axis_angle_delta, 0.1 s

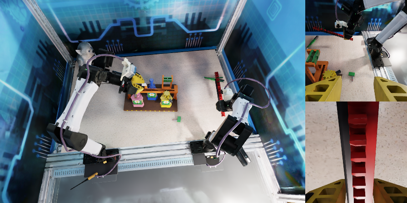R 214 -421 86, 41 6 -91, 5 -100 -4, 26. L 220 36 375, -17 -92 -35, -98 14 11, 33. Camera -185 9 982, 46 -2 -89, -9 -100 -2

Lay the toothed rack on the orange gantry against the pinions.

right position: 4.4 0.2 2.5; rotation: -0.33 -0.66 0.68 17.0; gripper: 0.0
left position: 1.6 -3.8 0.7; rotation: -0.52 -0.76 -0.39 17.3; gripper: 3.4
